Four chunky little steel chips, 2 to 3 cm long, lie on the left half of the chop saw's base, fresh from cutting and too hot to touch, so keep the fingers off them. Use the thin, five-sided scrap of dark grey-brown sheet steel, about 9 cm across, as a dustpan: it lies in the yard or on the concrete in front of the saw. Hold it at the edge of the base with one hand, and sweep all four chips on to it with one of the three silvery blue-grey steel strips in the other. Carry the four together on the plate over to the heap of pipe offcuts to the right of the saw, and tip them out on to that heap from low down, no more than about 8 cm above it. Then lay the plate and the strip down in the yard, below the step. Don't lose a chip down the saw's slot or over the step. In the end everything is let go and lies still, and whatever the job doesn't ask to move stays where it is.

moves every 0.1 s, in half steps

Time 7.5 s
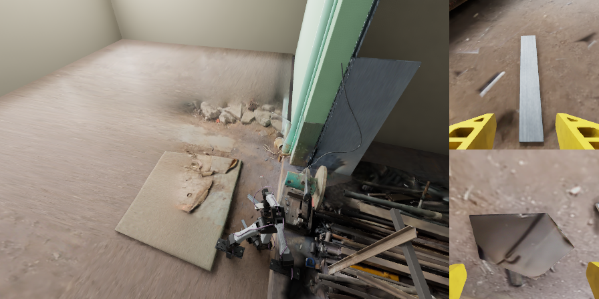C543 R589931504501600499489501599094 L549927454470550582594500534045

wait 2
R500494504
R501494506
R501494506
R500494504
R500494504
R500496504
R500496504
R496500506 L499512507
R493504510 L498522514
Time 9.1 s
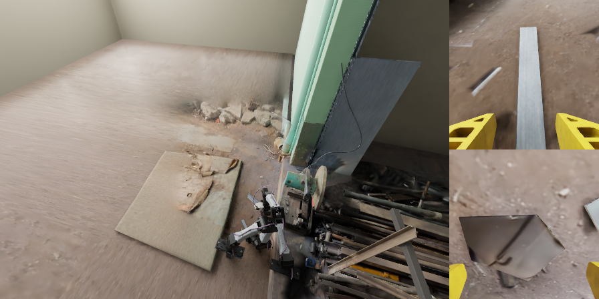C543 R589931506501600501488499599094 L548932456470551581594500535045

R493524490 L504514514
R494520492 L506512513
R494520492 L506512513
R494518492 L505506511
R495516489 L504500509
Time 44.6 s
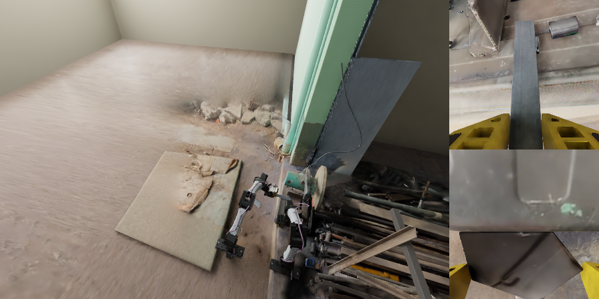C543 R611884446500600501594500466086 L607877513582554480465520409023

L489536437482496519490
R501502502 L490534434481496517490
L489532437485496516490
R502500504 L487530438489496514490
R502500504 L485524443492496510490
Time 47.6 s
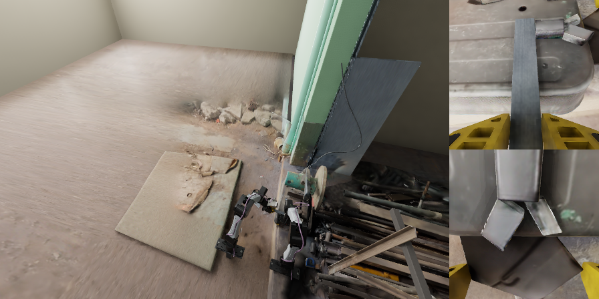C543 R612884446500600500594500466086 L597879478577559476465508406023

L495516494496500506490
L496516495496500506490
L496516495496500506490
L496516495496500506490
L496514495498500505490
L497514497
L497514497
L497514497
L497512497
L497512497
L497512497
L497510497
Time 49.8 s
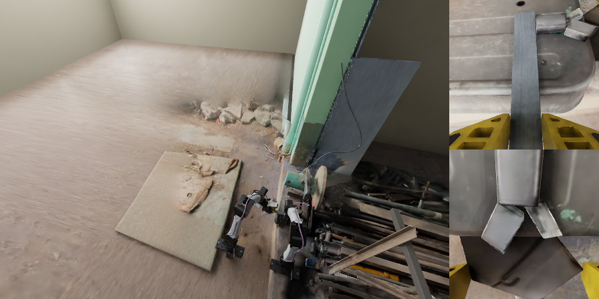C543 R612884446500600500594500466086 L597880478576560476465507407023

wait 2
R504500498
R505500496
R507500497 L494498496500498504490
R509500496 L490496493501498508490
R509500496 L490496487501498508490
R509500496 L487496482500498509490
R507500497 L486496478499498507490
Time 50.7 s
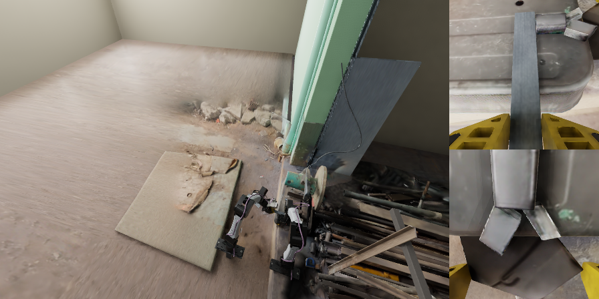C543 R612884446500600500594500466086 L597880477576561476465507407023

R507500497 L488496479499498507490
R507500497 L491494484501498506490
R505500498 L495494489501498506490
R504500498 L495494489501498506490
L495494489
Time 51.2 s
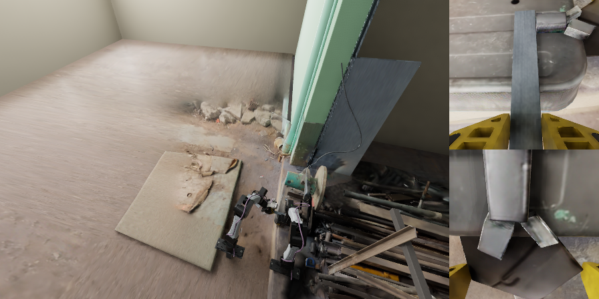C543 R612884446499600500594501466086 L596881476575561476465506406023

L495494489
L496494491
L498494495
L499496498
hold
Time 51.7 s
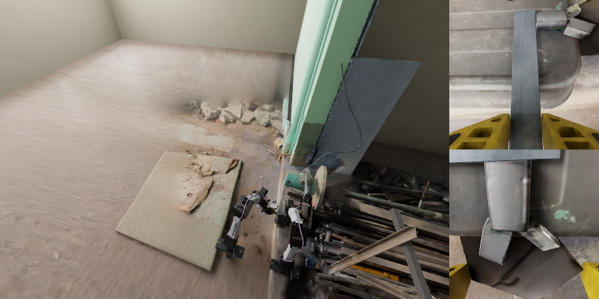C543 R612884446499600500594501466086 L595880475574564477466505406023

L501496502
L501496502
L501496502
hold
hold
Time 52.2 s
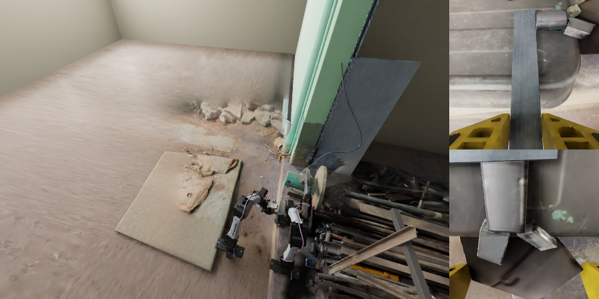C543 R613884446500600500594500466086 L595880475573564477466505406023

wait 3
L501498497503500501490
L499498494503500503490
L499498487
L499498483
L501496482501500502490
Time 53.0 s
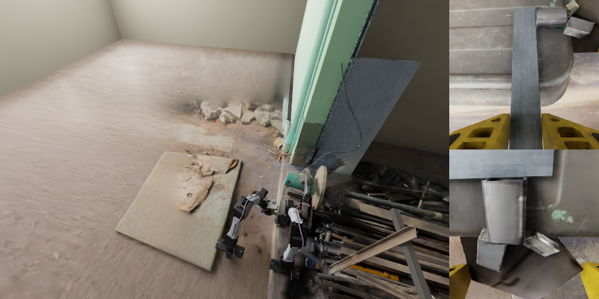C543 R613884446500600500594500466086 L594880473572566478466505406023

L503496488
L506496495
L505496498
L505496498
L505496498
L505496498
L505496498
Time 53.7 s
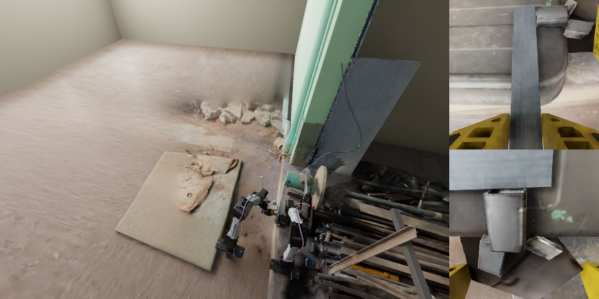C543 R613884446500600500594500466086 L594880472572566478466505406023

L505496498
L506496499
L506496499
L504496500
L505496502
L505496502
L505498502
L507496510
L510492517
L503482531
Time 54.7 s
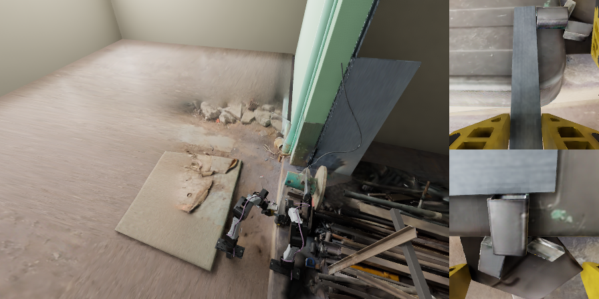C543 R613884446500600500594500466086 L594880471571567477466503406023

L497472543500500500490
R494500501 L483464560
R487500501 L473458576
R483500506 L463454583511498491490
R484500507 L464454576517500488490
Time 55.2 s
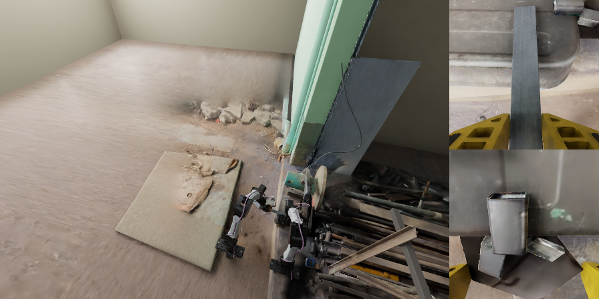C543 R613884446501600500594499465086 L589878479568570476468499405023

R484500507 L467454572518502485490
R485500507 L471448581521504484490
R490500507 L475444595523504483490
R490500507 L476444598523504483490
R490500507 L487446598520504482490
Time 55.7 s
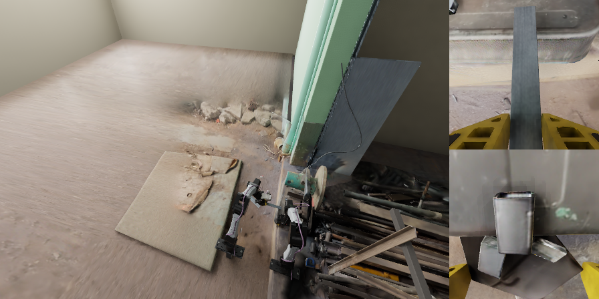C543 R612884446501600500593499464086 L582873492568570481468506406023

R492500506 L494448595520504482490
R494500505 L503448595520504482490
R497500503 L509448593519502483490
L510452570517502484490
L511456563515502484490
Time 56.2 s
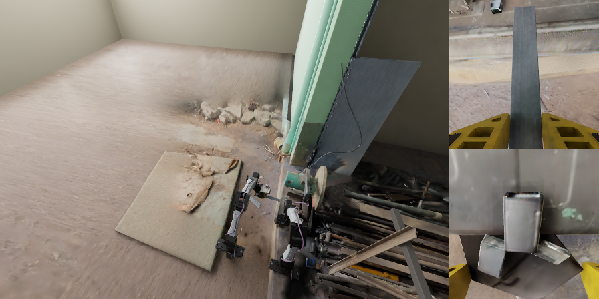C543 R611883447501600500594499465086 L583869506570570486467514407023

L513458558515502484490
L515458563515500484490
L510462557515500484490
L510464551513500485490
L508464547513500485490
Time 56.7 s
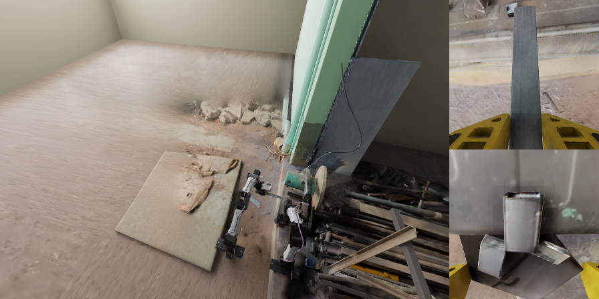C543 R611883447501600500594499465086 L585867512571570487467517407023

L508464547515500484490
L507466545515500484490
L507466545515500484490
L507466545517498484490
L507466545521498484490
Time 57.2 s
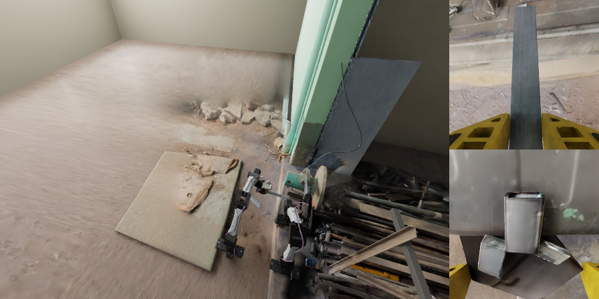C543 R611883447501600500594499465086 L587866515571569489467519408024

L505466541519498485490
L505466540518498485490
L502468534516498486490
L502468534516498486490
L502468534514498487490
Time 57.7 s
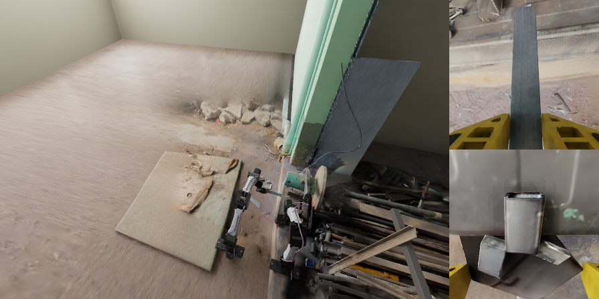C543 R611883447501600500594499465086 L587866516572569491467522408024

L501468532514498487490
L502470528512500488490
L502474523510500489490
L504478514507502490490
L506490504502502495490
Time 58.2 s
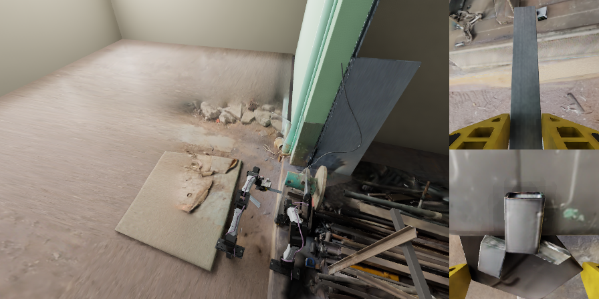C543 R611883447501600500594499465086 L587862520575566495470529409024

L505496498
L503502497
L503506497
L501508497
L499508498
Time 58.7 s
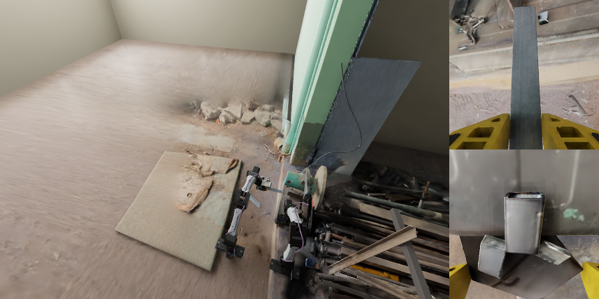C543 R611883447501600500594499465086 L587862520576565495470529409024

L499506498
L499504498
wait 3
L506502495
L515504493
L530506489
L547510483
L559514480
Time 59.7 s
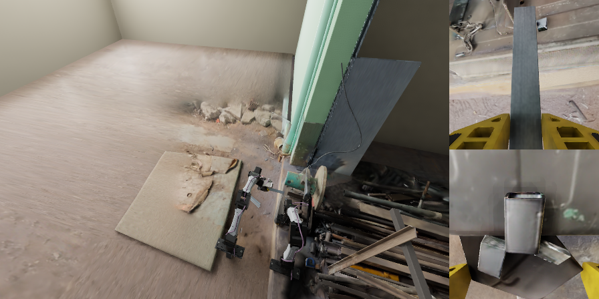C543 R611883447501600500594499465086 L592862518576564494468529410024

L562518481
L559520489501496502490
L557524494501494502490
L554532498502492504490
L553538496500492504490
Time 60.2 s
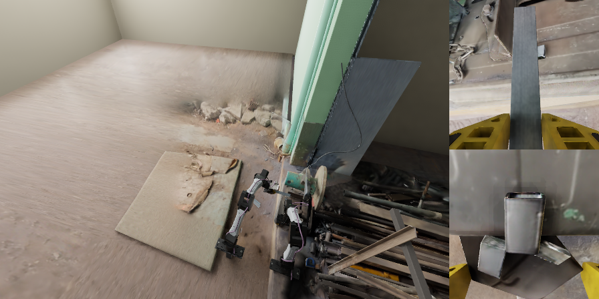C543 R611884447501600500594499465086 L604864513577563491467529410024

L543534498502492504490
L532530503502492504490
L519528518503492503490
L511528530504492505490
L509536533506494504490
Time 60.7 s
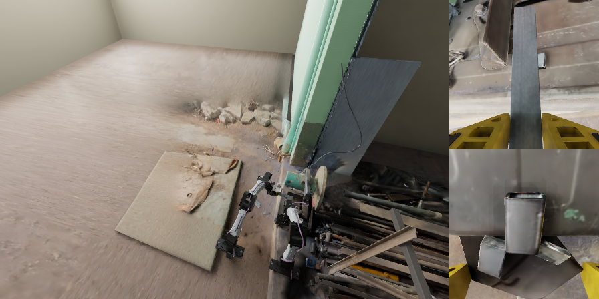C543 R611884447501600500594499465086 L610870512577563491466527410024

L507534534510494502490
L503530527512496501490
L504524524513496501490
L502526519512496501490
L500532515510498502490
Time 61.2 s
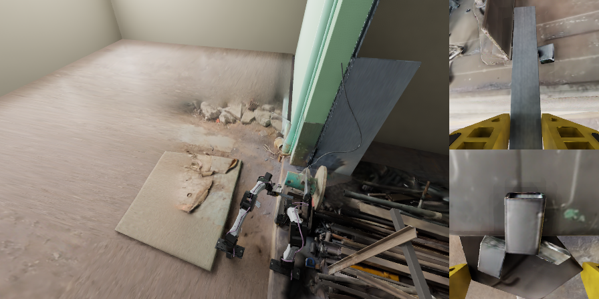C543 R611884447501600500594499465086 L611874514577563492467530410024

L498532514508498503490
L499530513508498503490
L499528512508498503490
L498528510508498503490
L498528510508498503490
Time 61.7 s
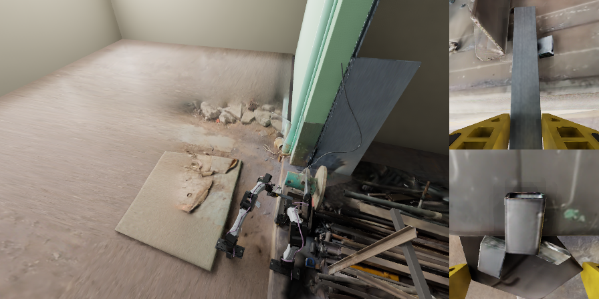C543 R611884447501600500594499465086 L612877515578563492466531411024

L498524510508498503490
L499518512508496503490
L495518509506496504490
L495518509504496505490
L493518508503496507490
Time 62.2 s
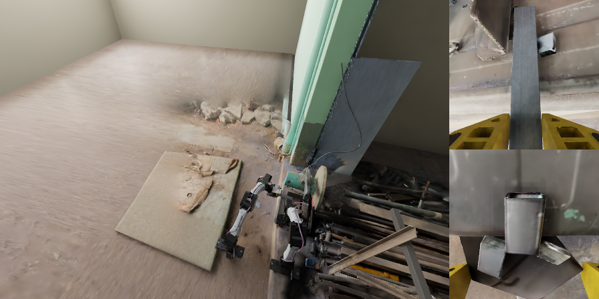C543 R611884447501600500594499465086 L612877515578562493466533412024

L494518505503496507490
L494518505503496507490
L492518506502496505490
L491516504501496506490
L491514500499496507490
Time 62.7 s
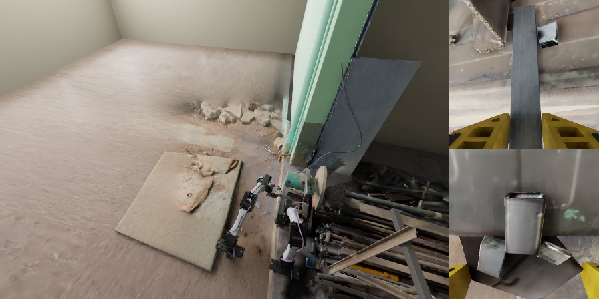C543 R611884447501600500594499465086 L612880516577563495467534412024

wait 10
L496498495499500503490
L495500494498500505490
L493500485494500507490
L491500480493500508490
L487502471487500510490
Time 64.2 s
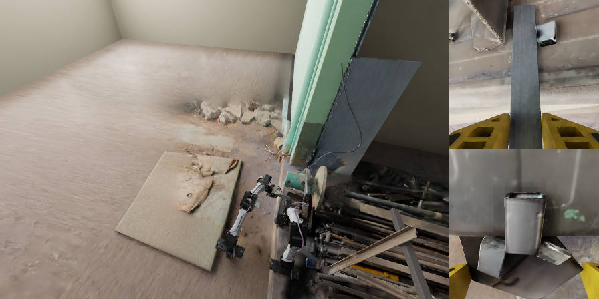C543 R611884447501600500594499465086 L611880516576565496467532411023

L485502461483500512490
L483504448477500513490
L482506436471502513490
L481506423466502513490
L478506413461502511490
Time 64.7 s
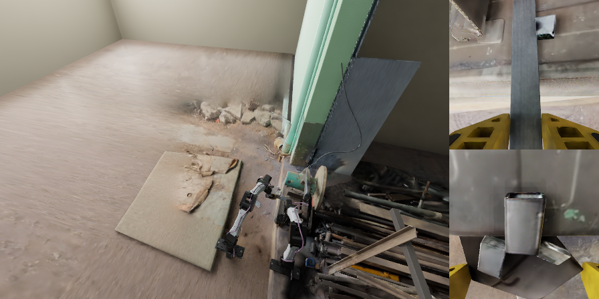C543 R611884447501600500594499465086 L607880510571570491467521408023

L478504402468502508490
L477502396474504505490
L480500397481504502490
L486496405488506497490
L491492416493504494490
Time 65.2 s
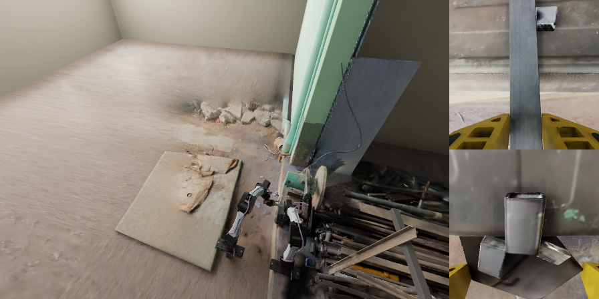C543 R611884447501600500594499465086 L599882493566573483467508406023

L493490426495504494490
L502488446496504491490
L506486455496504491490
L508486459496504491490
L507484457496504491490
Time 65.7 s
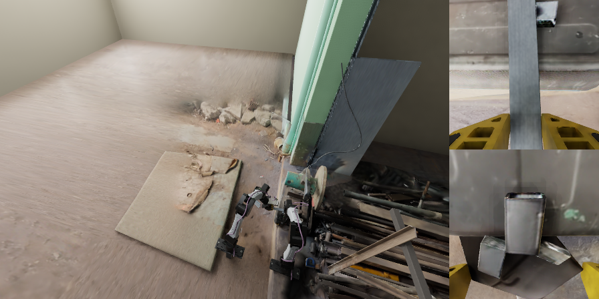C543 R611884447501600500594499465086 L596882485565574483467507406023

L509484461496504491490
L511482466495504489490
L513482470495504489490
L512482468495506489490
L512482468495506489490
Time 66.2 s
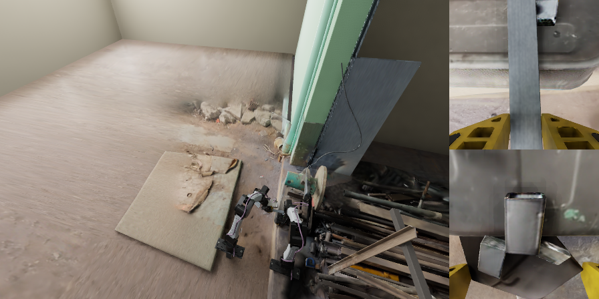C543 R611884447501600500594499465086 L594883481565574483468506406023

L511482466495506489490
L514482467495506489490
L516480473495506489490
L517480479495506489490
L518480481497506488490
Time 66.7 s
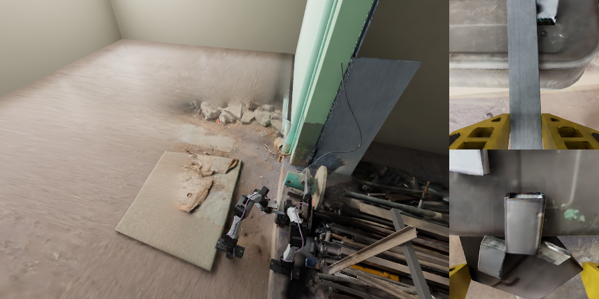C543 R611884447501600500594499465086 L593883479564575483468506406023

L518480481497506488490
L518480481497506488490
L519480483495506489490
L518480485495506489490
L515482489497504488490
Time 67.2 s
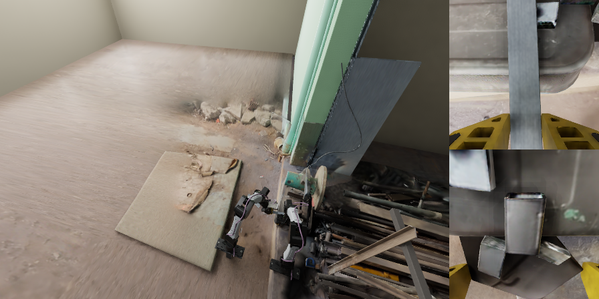C543 R611884447501600500594499465086 L594883476564574481466505406023

L513482494498502490490
L510484502500500491490
L508484507503500492490
L507486510504500494490
L505488511504500494490
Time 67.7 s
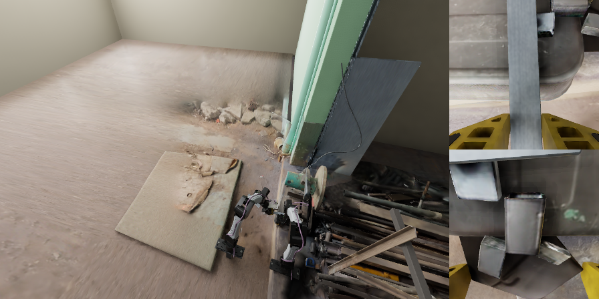C543 R611884447501600500594499465086 L595882475566572478465503406023

L504490509
L502492510
L502494505
L502496504
L502498504
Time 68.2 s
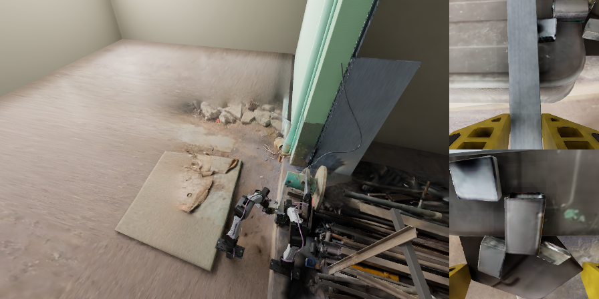C543 R611884447501600500594499465086 L596881475567571479465505406023

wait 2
L499498507502500505490
L497496512503500512490
L495498513502500514490
L490510511502500523490
L483526506500500533490
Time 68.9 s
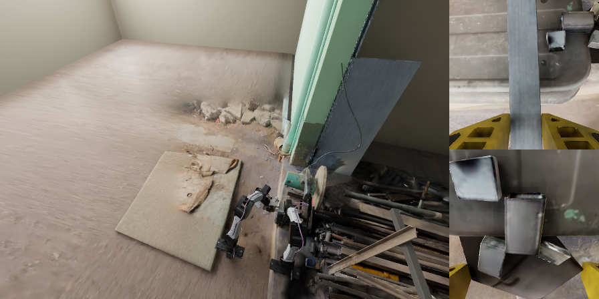C543 R611884447501600500594499466086 L597876478566573481466507406023

L482534504500500539490
L482542499499502542490
L479552492496502546490
L475556489496500544490
L474554492494500536490
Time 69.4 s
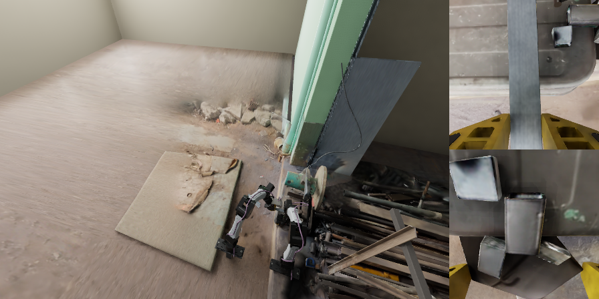C543 R611884447501600500594499466086 L597874479555582483464505407023

L474550492495500528490
L479546496495500522490
L481544497496500520490
L484542498497500517490
L488536497498500514490
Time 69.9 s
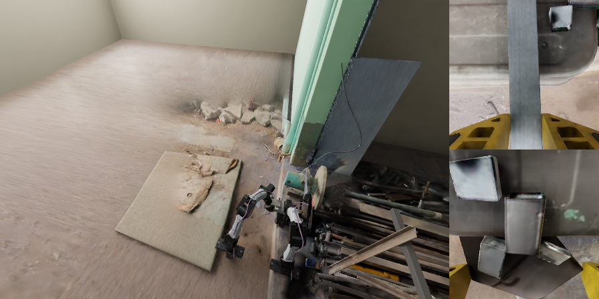C543 R611884447501600500594499466086 L595878479548586482464500407023

L492522497500500509490
L497510497
L497504497
L497504497
L497504497
L497504497
L497504497
L497504497
L497504497
L497504497
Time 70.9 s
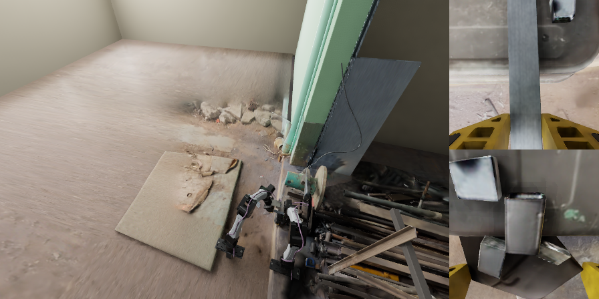C543 R611884447501600500594499466086 L595880479547587482464500407023

L497504497
L497502497
L497500497
L497500497
L495500494
L494500487
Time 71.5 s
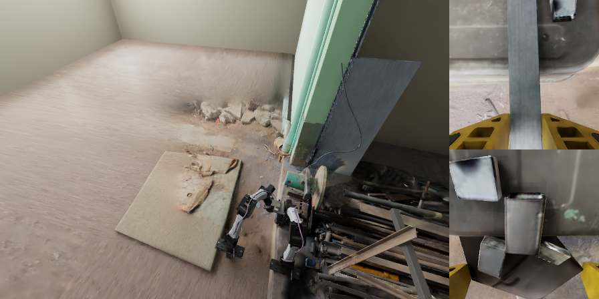C543 R611884447501600500594499466086 L595880479547587483464501407023

L491500480
L489500470
L484500459
L482498455495498502490
L483496457495498502490
